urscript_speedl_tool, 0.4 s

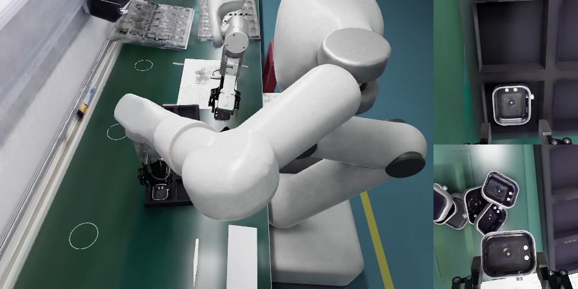R 20 676 714, -11 99 0, -99 -11 4, 52. L -165 751 486, 0 100 0, 100 0 8, 48. Camera 818, 0 77 64, 100 0 0

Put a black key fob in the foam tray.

speedl(in_tool([-0.036, 0.039, 0.024, -0.14, 0.15, 0.49]), a=5) # right
rq_move(117) # right
speedl(in_tool([0.000, 0.000, 0.000, 0.00, 0.00, 0.00]), a=5) # left
rq_move(85) # left
